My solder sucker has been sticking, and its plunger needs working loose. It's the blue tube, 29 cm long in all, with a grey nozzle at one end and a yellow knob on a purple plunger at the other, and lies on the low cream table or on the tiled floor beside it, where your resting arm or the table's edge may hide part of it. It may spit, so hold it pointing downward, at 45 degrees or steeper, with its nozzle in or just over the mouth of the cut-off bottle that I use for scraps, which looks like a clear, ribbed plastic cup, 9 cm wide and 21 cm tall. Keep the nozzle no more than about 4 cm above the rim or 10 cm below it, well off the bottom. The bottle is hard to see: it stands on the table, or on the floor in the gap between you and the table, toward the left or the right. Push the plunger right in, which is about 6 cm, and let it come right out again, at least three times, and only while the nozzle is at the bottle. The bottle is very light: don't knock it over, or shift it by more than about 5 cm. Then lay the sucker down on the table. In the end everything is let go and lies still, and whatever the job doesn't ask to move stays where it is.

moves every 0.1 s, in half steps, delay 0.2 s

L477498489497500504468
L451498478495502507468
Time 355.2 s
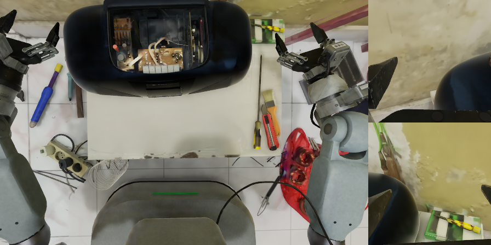C594 R579620312471526592595503530102e592610153 L421617312525524594597500474102e426616156

L418520457490504515476
L401548443482504520493
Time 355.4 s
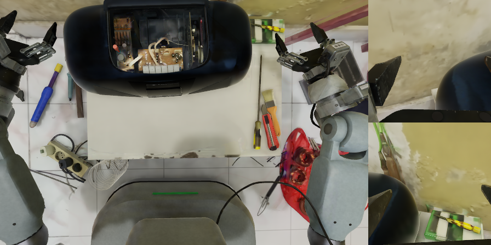C594 R579620312471526592595503530102e592610153 L416616310525526593596502473077e423614155

L404580439476504521500
L416594439476504519500
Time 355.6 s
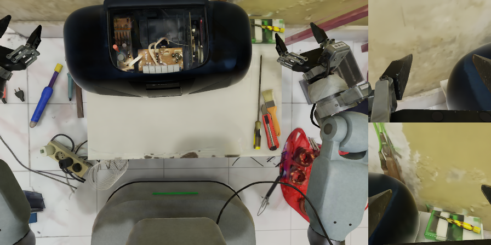C594 R579620312471526592595503530102e592610153 L407621305525533591596507471071e417611152

L430608440474504515500
L433612442471504513500
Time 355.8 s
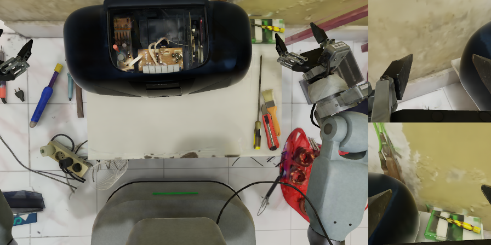C594 R579620312471526592595503530102e592610153 L399629299524542588594511469070e411607148

L439614443471504511500
L443618442469504512500
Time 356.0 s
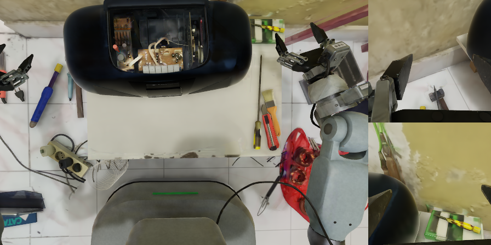C594 R579620312471526592595503530102e592610153 L393640293523551583593513466070e407604147

L447620440465502510500
L445616442463502508500
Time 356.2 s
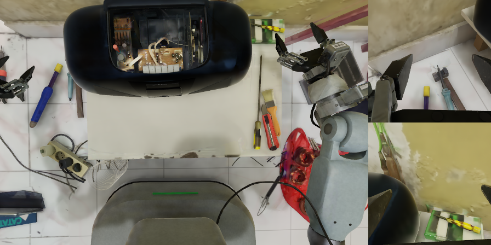C594 R579620312471526592595503530102e592610153 L387651288522560577592513464070e403601146

L443614440459500509500
L441612441455498509500
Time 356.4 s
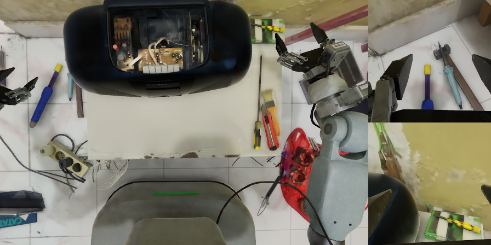C594 R579620312471526592595503530102e592610153 L381663282520570568592511461070e399599148

L443602444455496507500
L441594445453494508500
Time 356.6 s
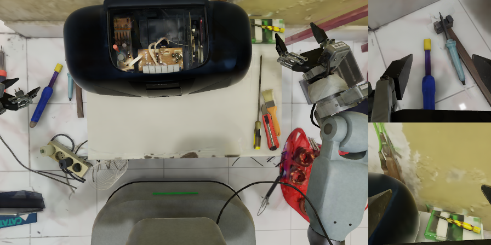C594 R579620312471526592595503530102e592610153 L375674276517581556592508461070e395596151

L444574452459494507500
L449558460464494506500
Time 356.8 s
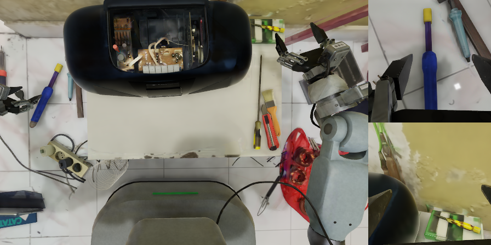C594 R579620312471526592595503530102e592610153 L371681272515587546592505461070e391595155

L460540470474494505500
L471528479482496504500
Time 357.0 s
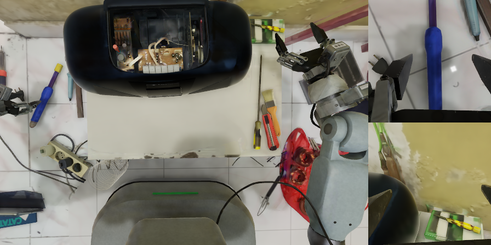C594 R579620312471526592595503530102e592610153 L365689266511594531593501463070e388593162

L486514488492498501500
L493506495
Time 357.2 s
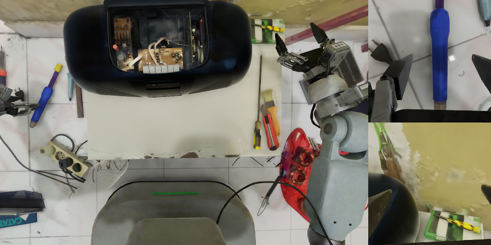C594 R579620312471526592595503530102e592610153 L362692264509596525593500464070e387592165

hold
hold
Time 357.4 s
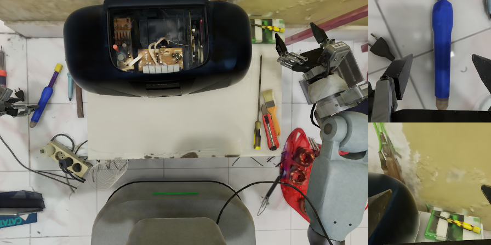C594 R579620312471526592595503530102e592610153 L361693263509597524594500465070e387592166

hold
hold
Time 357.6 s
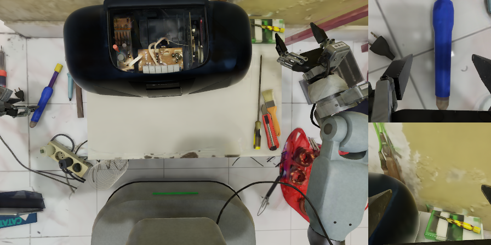C594 R579620312471526592595503530102e592610153 L361693263509597524594500465070e387592167

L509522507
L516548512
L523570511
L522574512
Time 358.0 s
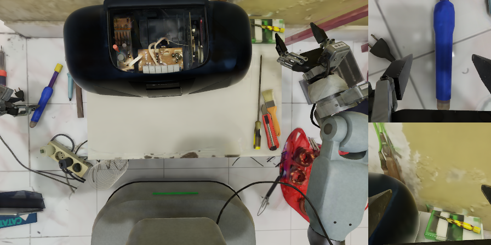C594 R579620312471526592595503530102e592610153 L362697265509596525594500465070e388594168

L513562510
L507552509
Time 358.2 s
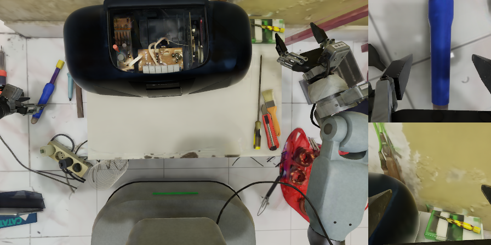C594 R579620312471526592595503530102e592610153 L364704266509596525593500464070e391597172

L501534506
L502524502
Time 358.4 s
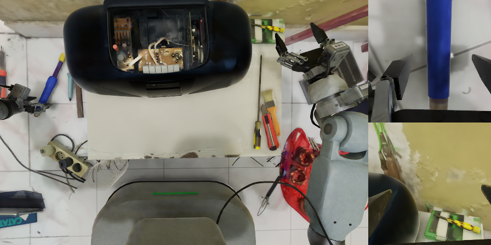C594 R579620312471526592595503530102e592610153 L365709268509596525593500465070e393599175

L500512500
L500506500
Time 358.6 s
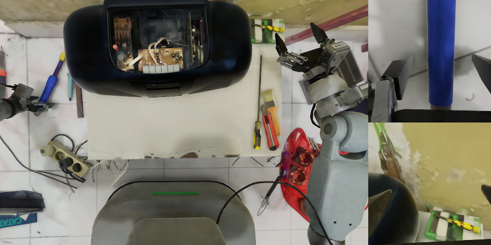C594 R579620312471526592595503530102e592610153 L365711268509597524594500465070e394599176

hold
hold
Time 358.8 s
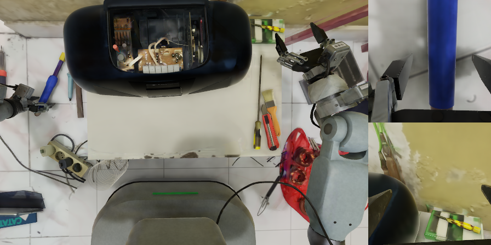C594 R579620312471526592595503530102e592610153 L365712268509597524594500465070e394599177

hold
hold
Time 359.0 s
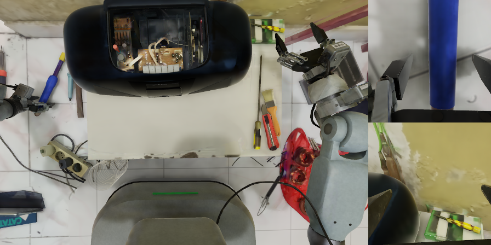C594 R579620312471526592595503530102e592610153 L365712268509597524594500465070e394600177

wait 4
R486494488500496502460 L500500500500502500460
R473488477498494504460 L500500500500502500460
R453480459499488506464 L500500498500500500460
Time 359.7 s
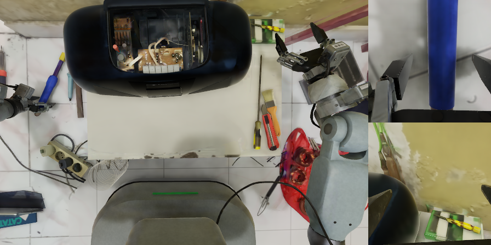C594 R579620311470525592595503530092e592610153 L365712268509597524593500464061e394600177

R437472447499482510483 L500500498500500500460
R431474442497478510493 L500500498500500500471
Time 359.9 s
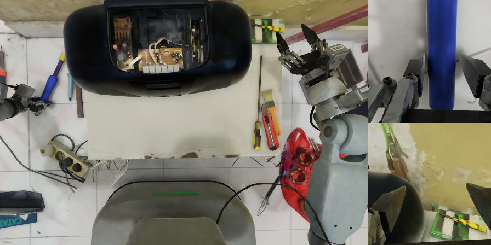C594 R574618308466525591594505534062e592609150 L365712268509597524593500464030e394600177

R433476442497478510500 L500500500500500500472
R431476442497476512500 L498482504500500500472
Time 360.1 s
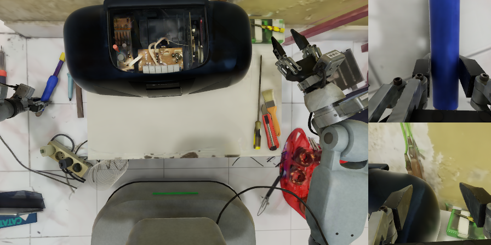C594 R567616302458524587591510541056e593608147 L365712268509597524593500464029e394600177

R429480442495476513500 L497464508500500500472
R431482444495476511500 L501430524510502497490
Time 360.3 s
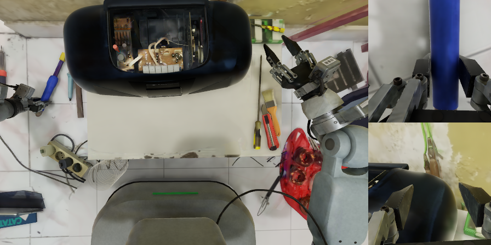C594 R560613296450523583586514548056e594607144 L366712268509597524593500464029e393599177

R429484442497476510500e522478479 L512408535519504494490
R427486442497476512500e522478481 L532392516529506489490
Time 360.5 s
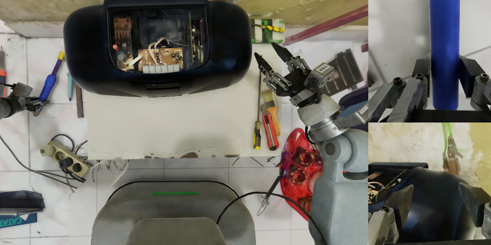C594 R553611290442522578581518555056e595605142 L366706270511596526593499464029e392598174

R425488442495476513500 L554384498535506486490
R425488442495476511500 L565386472534506484490
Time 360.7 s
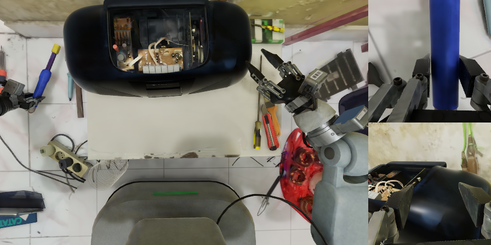C594 R546610285435520573576522561056e597603141 L368695273515592535593499463029e391596167

R425488442497476510500 L572388465532506482490
R425488442497476512500 L573394453528506481490
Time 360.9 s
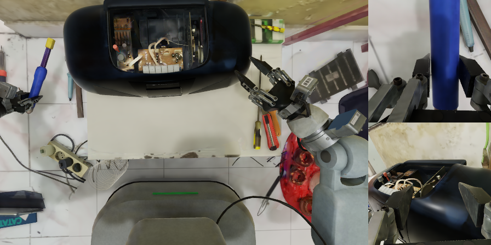C594 R539608279428518567569526567056e598602139 L375684270521586546592498461029e392595155

R423488443495476513500 L575396451528508481490
R425488444495474511500e519490506 L574400447526508481490
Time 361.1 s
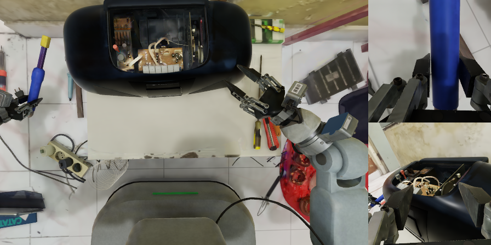C594 R531607273422516561562529572056e598602139 L382673266528580554591496459029e395593144

R423488443497474510500e519492510 L576404443524508479490
R425490444497476512500 L578406440522508479490
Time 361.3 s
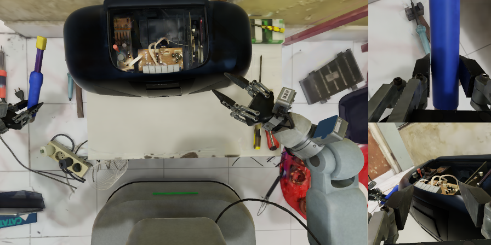C594 R524606268416513553554533577056e600601139 L390663260535572560589493456029e399592135

R423488443497476512500 L577408438520508480490
R425486444497474512500 L579412436519510478490
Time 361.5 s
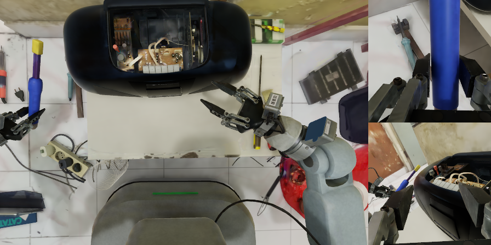C594 R517605262412511546546536581056e601601140 L398654254542564564587489453029e404590127

R425486444497474512500 L581414436519512478490
R427488446497476510500 L583420432517514476490
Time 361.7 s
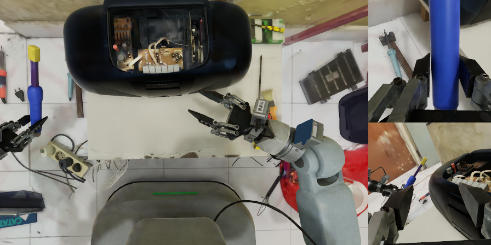C594 R509604256408507538537539584056e601601141 L406645248550556567585486449029e410589120

R425490444497476510500e505510528 L584424430517516476490
R425488444497474512500e504512532 L584434428515518476490
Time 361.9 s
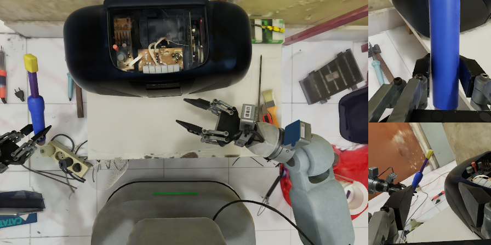C594 R502603251405504530529541587056e601602144 L414636241558546567580482443029e415587114

R427486444497474512500 L590438427515520474490e509444455
R427486446497476510500 L596450424517524474490e493440461
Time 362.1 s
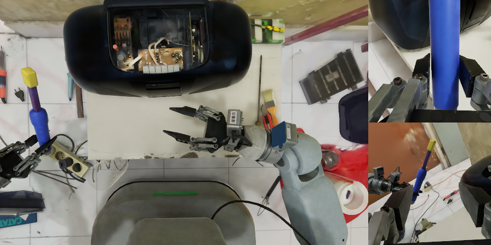C594 R494601245402500521519542589056e601604146 L423630234566537565575478437029e419583109

R427486444497476510500 L603470415515528474490
R436486449497480508500 L592494429512524478490
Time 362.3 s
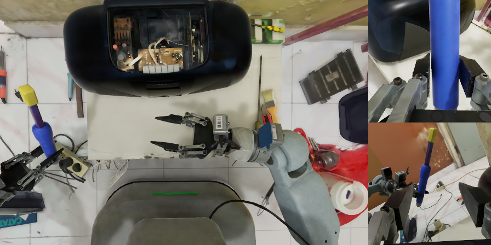C594 R487600240401497513510544589056e600605149 L432623226574526562567476430029e420579106

R444488456499484506500 L578514444508518483490e485476492
R460490469498488504500 L556520463505510489490e469466494
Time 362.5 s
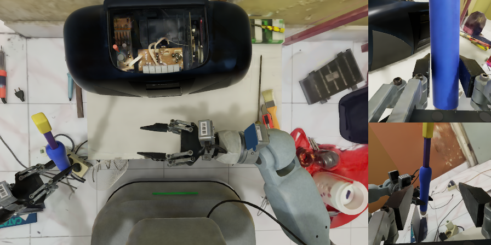C594 R481599235400493505502545589056e598607152 L442622219581517556558475423029e420576104

R473492477498492504500e502504518 L539524471499506494490
R487498490e507498511 L521514487
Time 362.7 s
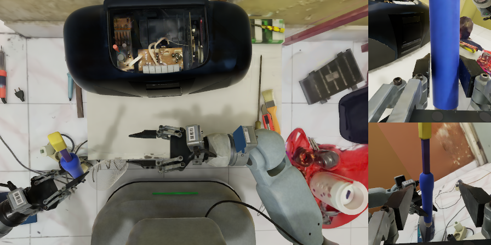C594 R476597231400492501497545589056e596608153 L448624215584513552554475420029e419574103

R496502497 L508504497e490490499
Le490490499
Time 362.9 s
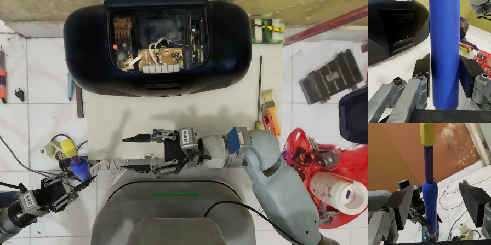C594 R475597230400491500495546589056e597609154 L451626213585512551553474419029e418573103

hold
hold
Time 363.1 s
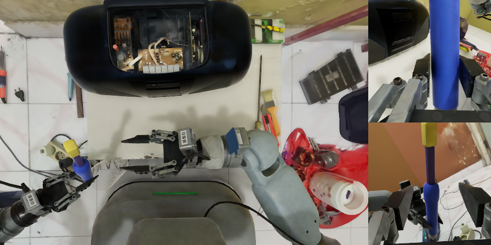C594 R475597230400491500495546589056e597608154 L450626213585512552553474419029e417572103

hold
R486500502 L499512494
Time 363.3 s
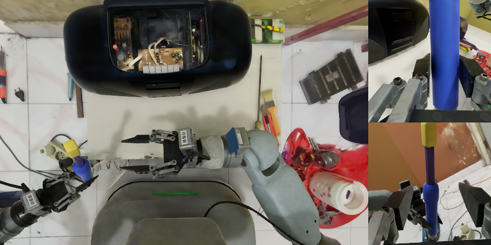C594 R475597230400491500495546589056e597609154 L451626213585512552553474419029e417572103

R470502504 L497524490
R452502502 L494548483e465488512
R442504503496500500500 L491564479e454488518
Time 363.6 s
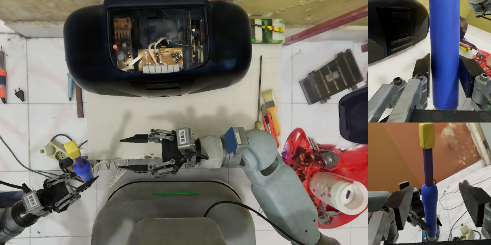C594 R472597230400491500496545589056e595610155 L450628212585512551553474419029e416572103

R438504501 L493576477
R438506501e469518528 L494576487
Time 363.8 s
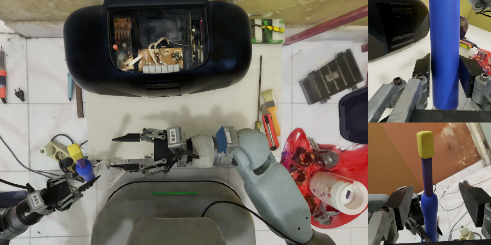C594 R466597231400491500496546589056e591612157 L450633210585512551553475419029e413572105

R446504502496500500500e479514529 L498558496e469510526
R456502501 L498542498e460496523
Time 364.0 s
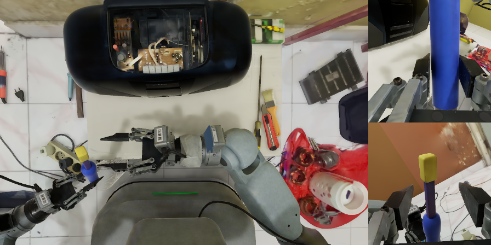C594 R460598231400491500496547588056e588614159 L449641209585512551553474419029e410573107

R470502500 L500522496
R480502500 L500510498
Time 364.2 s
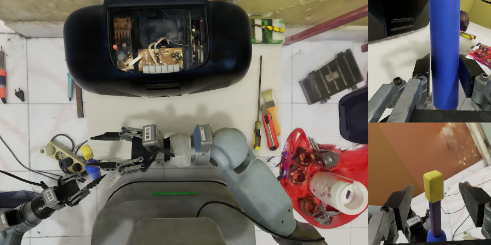C594 R456598231400490501496548588056e586615161 L449645209585512552553474419029e408574109

R490502501e504500514
R496502500e510498513 Le487492506
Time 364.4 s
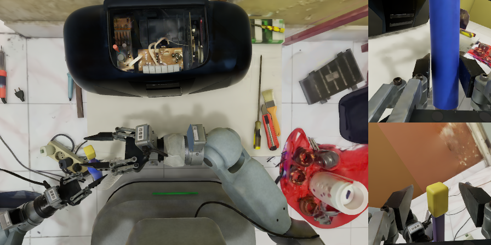C594 R454598231401490501496548588056e585615162 L450646208585512551553473419029e407573110

Le486490504
hold
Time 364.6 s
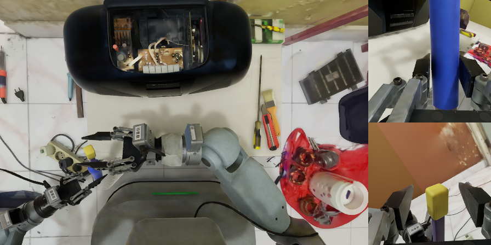C594 R453598231400490501496548588056e585615163 L449646209585512552553474419029e406573110

hold
hold
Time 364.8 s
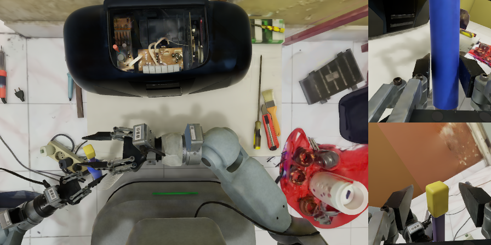C594 R453599231400490500496548588056e586615163 L449646209585512551553474419029e405573111

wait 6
R500500500500500500460
R500500500500500500460
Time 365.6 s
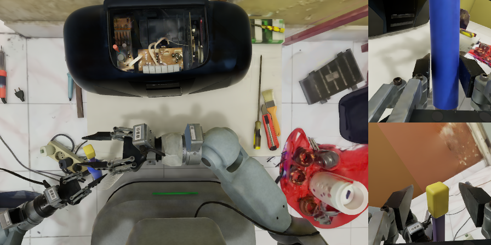C594 R453599231400490500496548588056e586615163 L449646209585512552553474419029e405572111

R500500500500500500460
R500500500500500500473
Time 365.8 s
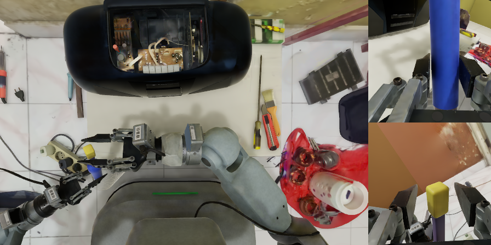C594 R453599231400490500496548588027e586615163 L449646209585512552553474419029e405572111

R500500498500498500478
R500500498500498500478
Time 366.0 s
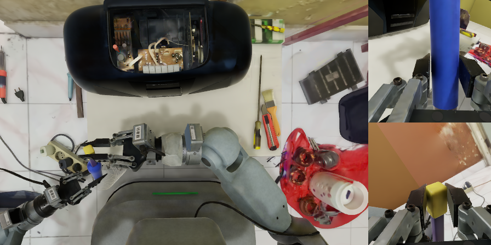C594 R453599231400490501496548588023e586615163 L449646209585512552553474419029e405572111

R500500498500500500478
hold
